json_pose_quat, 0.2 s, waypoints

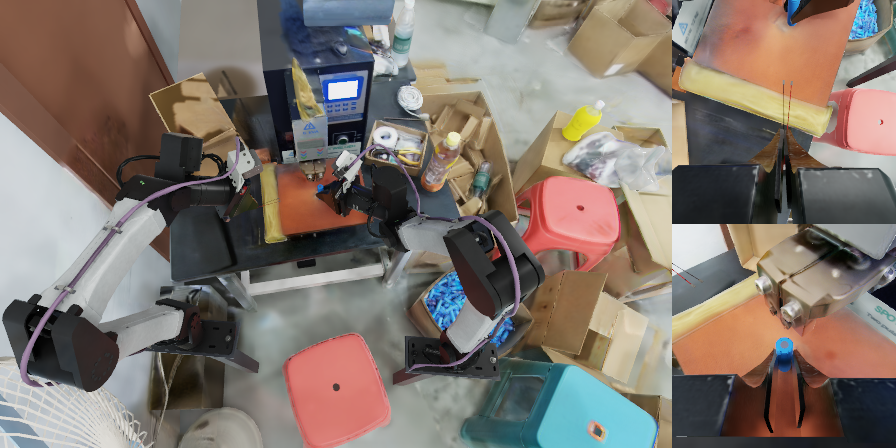R 339 27 124, 42 89 -17, 90 -43 0, 14. L 265 171 176, 42 -67 -62, -84 -54 2, 1. Camera -121 -33 861, 45 2 -89, 8 -100 1
{"right": {"position": [0.339, 0.027, 0.124], "rotation": [0.346, -0.647, -0.409, -0.543], "gripper": 0.014}, "left": {"position": [0.265, 0.171, 0.176], "rotation": [0.216, 0.792, -0.426, 0.381], "gripper": 0.001}}

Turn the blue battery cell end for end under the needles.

{"right": {"position": [0.341, 0.032, 0.122], "rotation": [0.348, -0.647, -0.408, -0.542], "gripper": 0.000}, "left": {"position": [0.265, 0.170, 0.177], "rotation": [0.217, 0.792, -0.426, 0.380], "gripper": 0.000}}
